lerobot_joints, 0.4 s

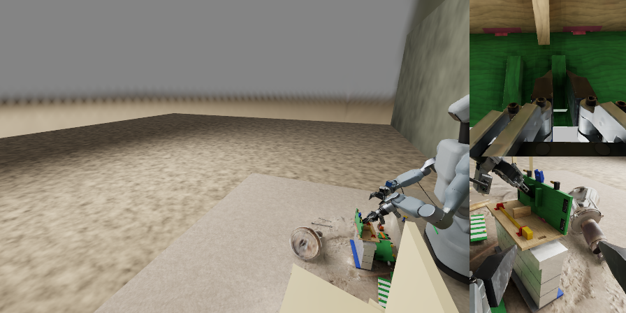R joints -68 37 2 72 37 38 -50, 382 -228 331, 45 86 -23, 89 -44 13, 79. L joints 34 -62 49 -96 102 1 75, 467 71 276, 70 11 -71, -15 99 0, 12. Camera 602 1836 1219, 44 -86 -28, -89 -45 0
{"right_j1.pos": -68.1, "right_j2.pos": 37.0, "right_j3.pos": 2.2, "right_j4.pos": 72.2, "right_j5.pos": 36.9, "right_j6.pos": 38.4, "right_j7.pos": -49.8, "right_grip.pos": 78, "left_j1.pos": 33.6, "left_j2.pos": -62.4, "left_j3.pos": 49.3, "left_j4.pos": -96.4, "left_j5.pos": 102.2, "left_j6.pos": 1.5, "left_j7.pos": 74.5, "left_grip.pos": 12}

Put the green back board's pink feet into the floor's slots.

{"right_j1.pos": -68.1, "right_j2.pos": 37.0, "right_j3.pos": 2.2, "right_j4.pos": 72.2, "right_j5.pos": 36.9, "right_j6.pos": 38.4, "right_j7.pos": -49.8, "right_grip.pos": 79, "left_j1.pos": 34.6, "left_j2.pos": -61.1, "left_j3.pos": 48.2, "left_j4.pos": -97.3, "left_j5.pos": 102.6, "left_j6.pos": 0.8, "left_j7.pos": 74.0, "left_grip.pos": 0}
